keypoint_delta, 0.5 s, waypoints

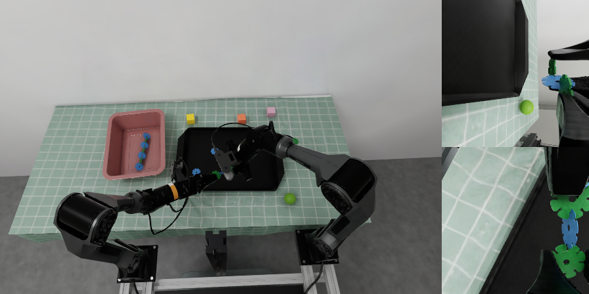R 23 803 369, -35 94 0, -44 -16 88, 32. L -39 794 330, 84 30 45, 33 -94 2, 1. Camera 932, -1 87 49, 100 1 0

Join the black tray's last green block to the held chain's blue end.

R496499499498498503503501492 L500500500499504500502495500
